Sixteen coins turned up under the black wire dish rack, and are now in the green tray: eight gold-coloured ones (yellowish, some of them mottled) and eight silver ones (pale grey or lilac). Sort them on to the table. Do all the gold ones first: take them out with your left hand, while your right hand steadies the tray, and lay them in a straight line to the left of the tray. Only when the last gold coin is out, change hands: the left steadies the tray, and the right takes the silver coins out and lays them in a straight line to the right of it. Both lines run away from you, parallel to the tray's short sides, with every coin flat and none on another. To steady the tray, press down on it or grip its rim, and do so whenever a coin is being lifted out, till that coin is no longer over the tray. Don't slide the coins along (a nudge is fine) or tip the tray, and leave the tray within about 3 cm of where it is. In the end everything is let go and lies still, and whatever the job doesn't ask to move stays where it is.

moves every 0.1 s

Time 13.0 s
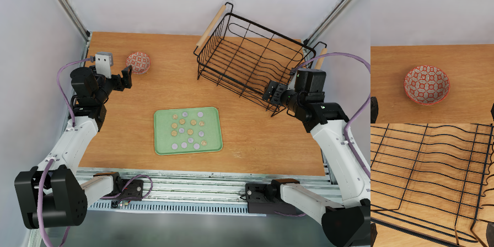C571 R590658337503575566597513480092 L441654357522533592598489481093

R490500494498498502460 L509504495496499500460
R480501489496496504460 L517509490492497500460
R460506478490491510460 L535518479481494499461
R444509469486486516460 L547521470472491499485
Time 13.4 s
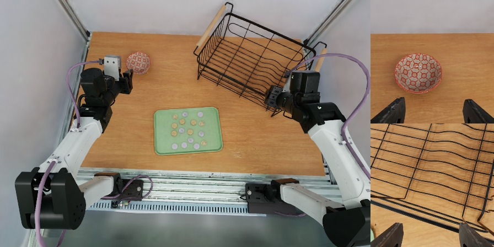C571 R584661333497579562598516485039 L449659354521543588598488482045

R434519463483484520460 L554524463466487499491
R431527460482483522470 L553525460463483500500
R432538460481483523488 L549532457461480501500
R434550459479483523500 L546543454457478502500
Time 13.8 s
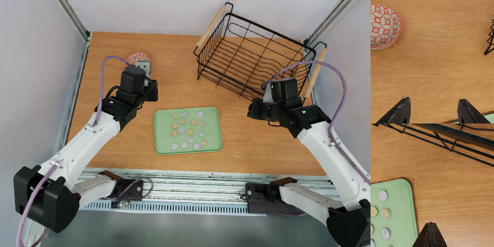C571 R564671322472585544594533498000 L473664342518569570598484491040

R436552463479483523500 L542546453456478504500
R435549469481483524500 L541542452457478504500
R440540476483483525500 L535534455458478504500
R445532481484483527500 L529529458459479503500
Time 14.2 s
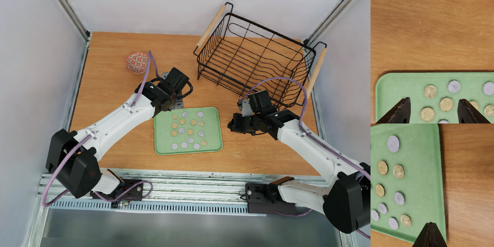C571 R548690311450585517587550502000 L490676330506592539599489511040

R457522488485483527500 L518525464458480503500
R466516491485482528500 L510523467457482502500
R477505494491485522500 L500514473467486502500
R485495500497490516500 L494507477477491502500
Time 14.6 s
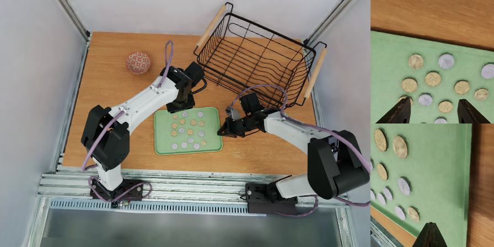C571 R540700306434575494575566500000 L497683325501600509596497527040

R487484505503493512500 L490499480486494502500
R489483508505495509500 L493494486492496501500
R491485509504497507500 L495494492495497501500
R493486509504498506500 L495495494496498501500
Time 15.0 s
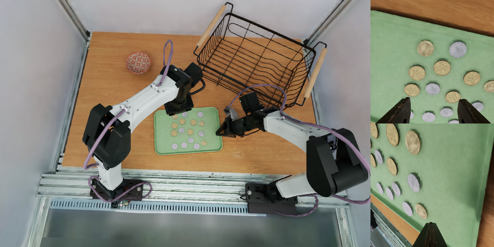C571 R538698307430571493571570504000 L495683322499600502596500530040

R494488508503498505500 L496495495497498500500
R497493504502499503500 L497497497
R499497502 L498499498
hold
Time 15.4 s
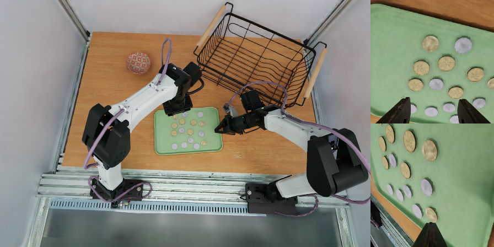C571 R536696308428569493568573507000 L494682321499600499595501531040

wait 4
R502511503 L499504503
R503522506 L498509506
R503525505 L496518509
R502525502 L494527511
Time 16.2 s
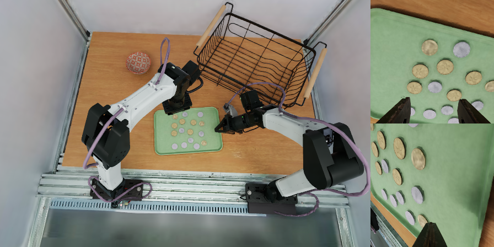C571 R537700310428569494568573506000 L494682323500600500594500533040

R500518499 L494536510
R501515496 L494542509
R502516494 L496542508499503501500
R502516491497499499500 L497539506499503501500
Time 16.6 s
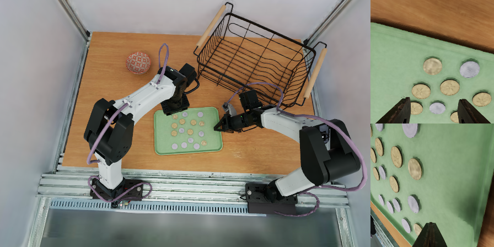C571 R537702312427568496568573508000 L492691325500600499594500534040

R504517490497499499500 L499533505500503501500
R506518490497499499500 L500529503
R507518490497499499500 L499525501
R508519490497499499500 L498523499
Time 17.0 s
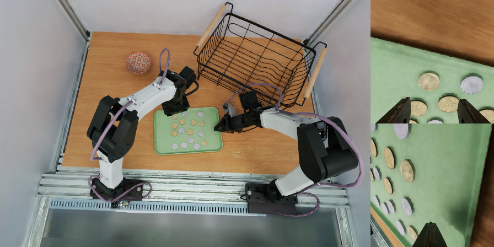C571 R537704313427568496568573509000 L492697327500600500594500533040

R506516489496499499500 L498519498
R505513488496499499500 L497516498
R503511488496500499500 L497514497498502502500
R503510488497500499500 L497514497498502502500
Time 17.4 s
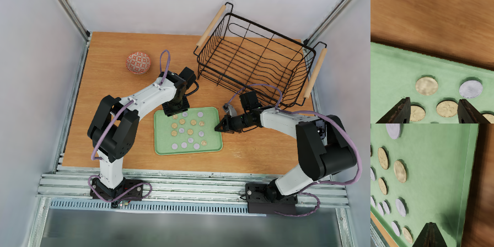C571 R538705313427569495568573509000 L493698327501600501594499533040

R503510488496500499500 L496514496498502502500
R503510489496500499500 L496513496498502502500
R502508491497500499500 L496511496498502502500
R501506494 L498507498
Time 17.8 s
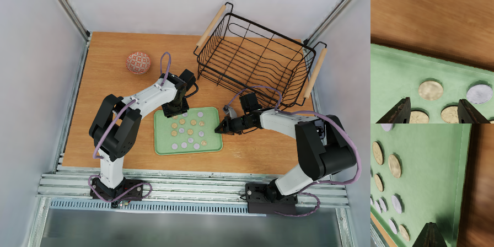C571 R538706311427568494568573508000 L492701326499600499595501532040

R502505495 L499503500
R502505496
R503505496498500498500
R503505496498500498500
R503505496498500498500
R503505497498500497500
R503504497498500497500
R503504497498500497500
R503504497498500497500
R502504498
R502503498
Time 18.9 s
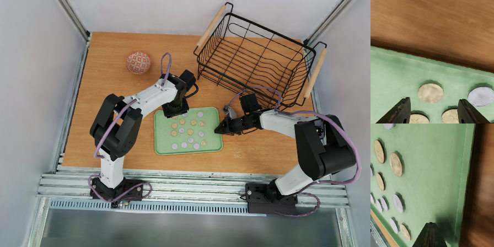C571 R538706311426567494567574508000 L492701326499600499595501531040

R502503498
R503503499
R503503499
R503503498
R502503498
R502503498
R502503498
R503503498
R503505499
R504506499
R505507498
R505509499
R505509499499500497500
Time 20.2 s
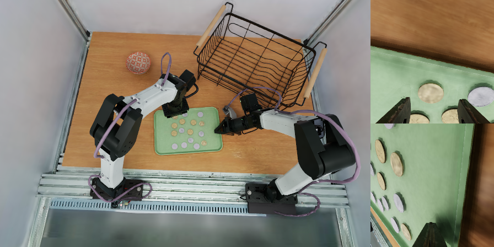C571 R538706311425566494565575508000 L492701326499600499595501531040

R505509498499500497500
R505509499500501496500
R505509499500501495500
R505509498500501495500
R506509498499501495500
R506509498499501495500
R506509498499501495500
R506509498500501495500
R506509499500501495500
R506509498500501495500
R506509498499501495500
R506509498499501495500
R506509498499501495500 L499502500
R506509498500501495500 L498505500
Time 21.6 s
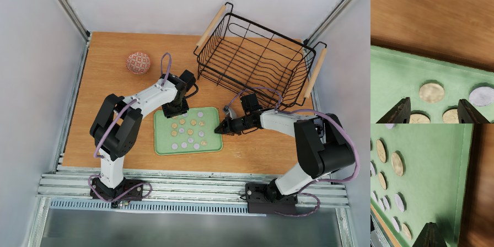C571 R538706311424565493564576508000 L492701326499600498595502531040

R505509498500501495500 L499507500
R506509498499501495500 L500507502
R506509498499501495500 L502506505
R506509498499501495500 L503506506
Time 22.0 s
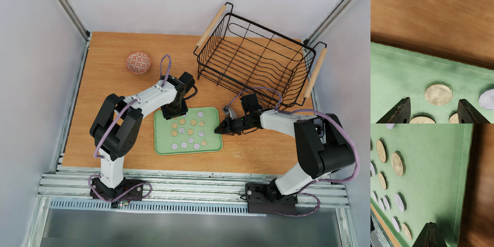C571 R538706311424565493564576508000 L491703325498600497595503531040

R505509498500501495500 L503506506
R505509498500501495500 L502507505
R506509498499501495500 L502508504
R506509499499501495500 L502509504
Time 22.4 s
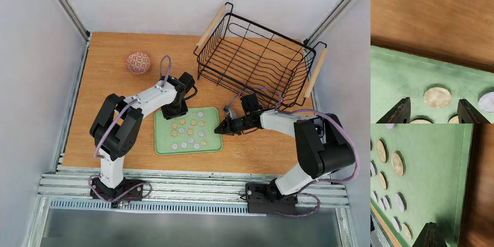C571 R538706311424565493564576508000 L491703325499600498595502531040

R506509499499501494500 L502508504
R506509498500501495500 L502507504
R506509499500501495500 L502507503
R506509499500501495500 L502506504
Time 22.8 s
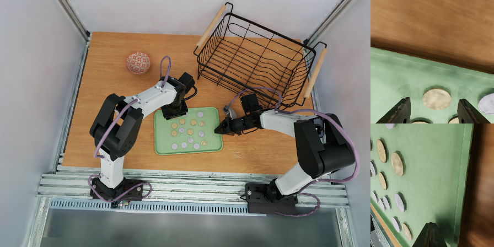C571 R538706311424565493564576508000 L491704325499600498595502531040

R506509498499501494500 L502506504
R506509498499501494500 L501506503
R506509499499501495500 L501504502
R506509499500501495500 L501501502
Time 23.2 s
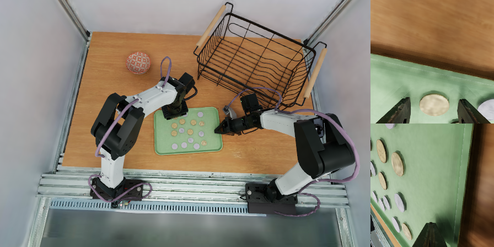C571 R538706311424565493564576508000 L491705326499600498595501531040

R506509499500501495500
R506509499500501495500
R506509499500501495500
R506509498499501495500
R506509498499501494500
R506509498499501494500 L500502501
R506509498500501495500 L500503500
R506509500500501495500 L500503500
R506509499500501495500 L500503500
R506509498499501495500 L500503500
R506509498499501495500 L500503500
R506509498499501494500 L500503500
R506509498500501495500 L500503500
R506509499500501495500 L500503500
R506509499500501495500 L500503500
R506509498499501495500 L500502500
R506509498499501495500 L500503500
R506509498499501494500 L500503500
R506509498499501495500 L500503500
R505509498500501495500 L500502500
R506509499500501495500 L500503500
R506509499500501495500 L500503500
R506509498499501494500 L500502500
R506509498499501494500
R506509498499501495500 L500501500
R506509499500501495500 L500501500500500500475
R506509499500501495500 L500501500500500500475
R506509499500501495500 L498501499500500501484
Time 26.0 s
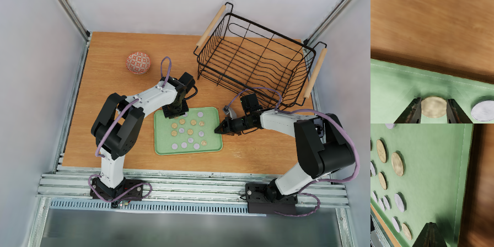C571 R538706311424565493564576508000 L492705326501600500595500531023

R506509499499501495500 L497501498499500501492
R506509498499501494500 L497501498499500501492
R506509498499501494500 L497501498499500501492
R506509499500501495500 L497487498
R506509500500501495500 L497474498
R506509499500501495500 L495466499
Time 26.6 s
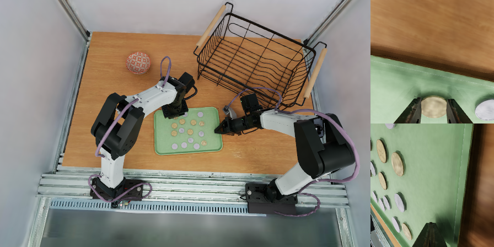C571 R538706311424565493564576508000 L491704326499600498595502532023

R506509498500501495500 L494458502
R506509498499501495500 L497463504
R506509498499501494500 L498469502502501499490
R506509498499501494500 L501474501503501498490
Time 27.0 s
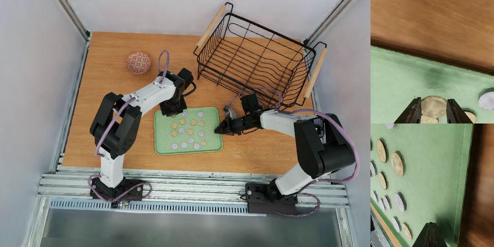C571 R538706311424565493564576508000 L489701326497600495595504532023

R506509498500501495500 L503475501504501498490
R506509499500501495500 L504475503505501497490
R506509499500501495500 L505475503505501497490
R506509498499501494500 L505476503505501497490
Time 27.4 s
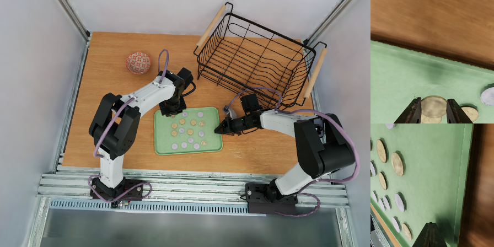C571 R538706311424565493564576508000 L489699326497600496595504532023

R506509498499501494500 L505480503504501497490
R506509498499501495500 L504489502502501498490
R506509499500501495500
R506509500500501495500 L500505498
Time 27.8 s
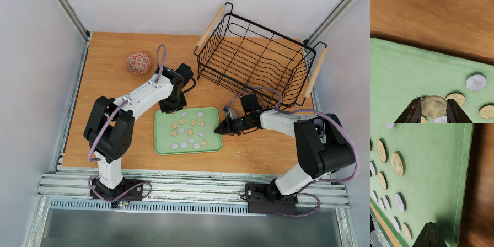C571 R538706311424565493564576508000 L490693327500600500595500532023

R506509499500501495500 L500505498
R506509499499501495500 L500505499
R506509498499501494500 L500505499
R506509498499501494500 L500505499
R506509499500501495500 L500505499
R506509499500501495500 L500505499
R506509499500501495500 L500505499
R506509498499501495500 L500505499
R506509498499501494500 L500504499
R506509498499501494500 L481502508500502500490
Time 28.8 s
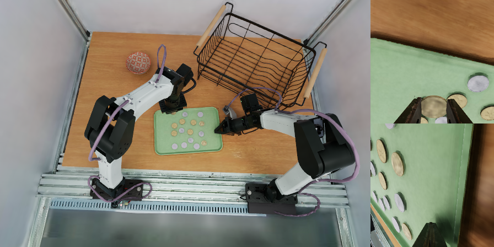C571 R538706311424565493564576508000 L490694327499600499595501531023

R506509498500501495500 L462500516500504500490
R506509500500501495500 L438498527500506500490
R506509499500501495500 L421495534501507500490
R506509498499501494500 L419498534501510500490
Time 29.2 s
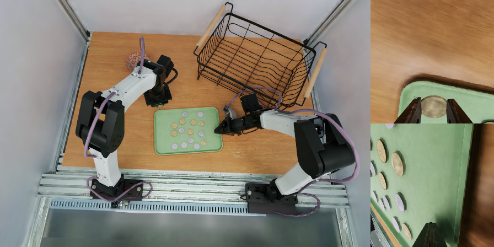C571 R538706311424565493564576508000 L471695336499600498595501530023

R506509498499501494500 L424503531501513500490
R506509499499501495500 L451514522501514500490
R506509499500501495500 L475525515501514500490
R506509499500501495500 L494524510502512499490
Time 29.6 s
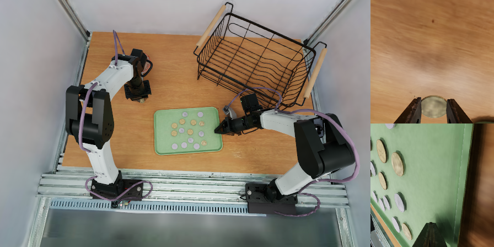C571 R538706311424565493564576508000 L454699342499600497597502523023

R506509499500501495500 L502519506503509499490
R506509499500501495500 L502512504503505499490
R506509498499501494500 L502508503503502499490
R506509498499501494500 L502505503
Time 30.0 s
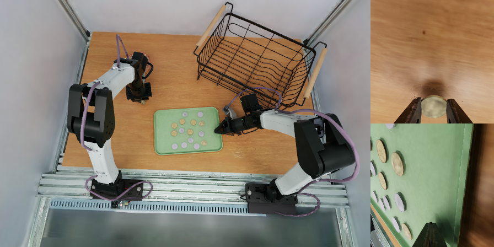C571 R538706311424565493564576508000 L454703343499600498598501518023

R506509498499501494500 L502504501
R506509499500501495500 L501503501
R506509500500501495500 L501503500
R506509499500501495500 L501502499
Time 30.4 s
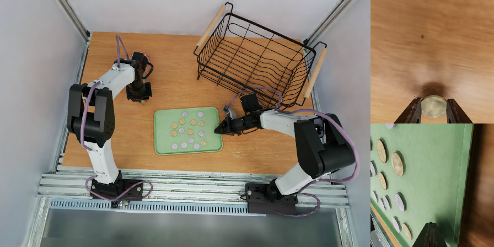C571 R538706311424565493564576508000 L454704344500600499598500518023

R506509499500501495500 L501502499
R506509499500501495500 L501502499
R506509498499501494500
R506509498499501494500
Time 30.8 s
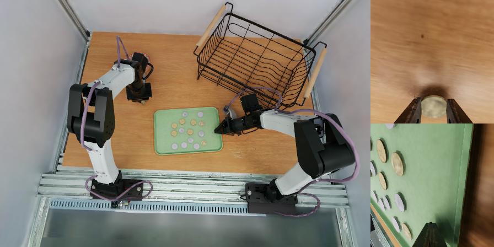C571 R538706311424565493564576508000 L454704344500600499598500518023

R506509498499501494500
R506509499500501495500
R506509500500501495500
R506509499500501495500
R506509499500501495500 L501503499
R506509498499501494500 L501506499
R506509498499501494500 L500505499499501500514
R506509498499501494500 L500503500500501500514
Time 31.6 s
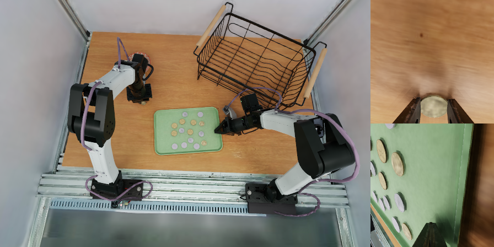C571 R538706311424565493564576508000 L454705343500600499599500517029

R506509500500501495500 L501500501500500500512
R506509500500501495500 L501499502
R506509499500501495500 L501485502
R506509499500501495500 L501471502
R506509499500501494500 L512460496500508500509
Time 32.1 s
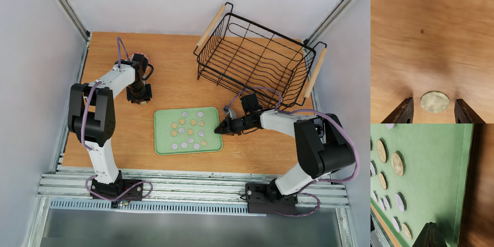C571 R538706311424565493564576508000 L454704343500600497599501517037

R506509498499501494500 L524451492501515500509
R506509498499501494500 L549458478502525500506
R506509499500501495500 L567465469503530499500
R506509499500501495500 L578473463503533499500
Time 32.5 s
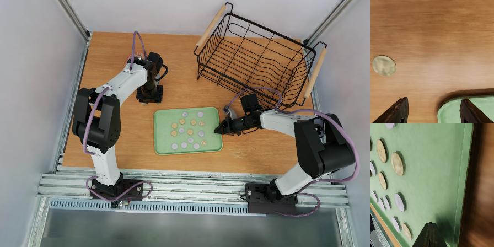C571 R538706311424565493564576508000 L470696337499600498600500492044

R506509500500501495500 L578483459502533499500
R506509499499501494500 L571493460501532500500
R506509498499501494500 L565498463501531500500
R506509499500501495500 L543509476501528500500
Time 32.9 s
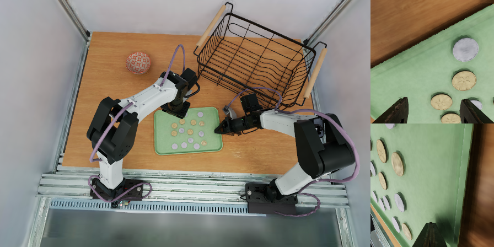C571 R538706311424565493564576508000 L494696323499600498590500456044

R506509500500501495500 L524520489501526500500
R506509499500501495500 L507524501501517500500
R506509499499501494500 L497524506501509500500
R506509498499501494500 L497516507501504500500
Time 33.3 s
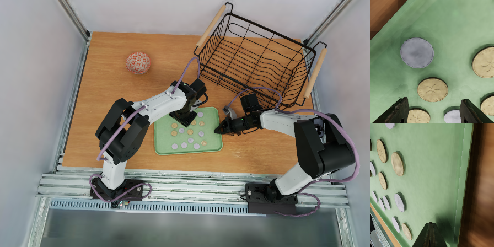C571 R538706311424565493564576508000 L498703320498600497580500440044

R506509499500501495500 L498510508
R506509500500501495500 L498506508
R506509499500501495500 L497506506
R506509498499501494500 L496504505
